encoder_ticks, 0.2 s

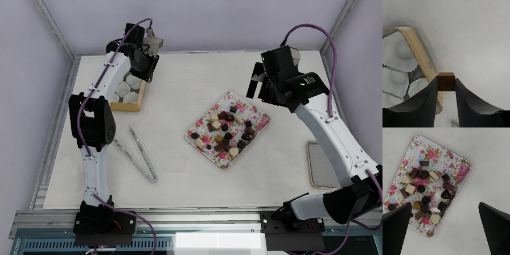R joints 22 79 86 -57 20 32, 327 -216 258, 68 -9 -72, -24 -96 -11, 87. L joints -12 127 119 -51 7 14, 512 184 125, 47 -22 -85, -47 -88 -3, 21. Camera -171 0 948, 49 2 -87, 0 -100 -2
2302,2947,3022,1401,2280,2407,87,1911,3493,3399,1471,2132,2212,21

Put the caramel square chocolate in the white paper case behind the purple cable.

2302,2947,3022,1401,2280,2407,87,1974,3625,3608,1382,2084,2145,16
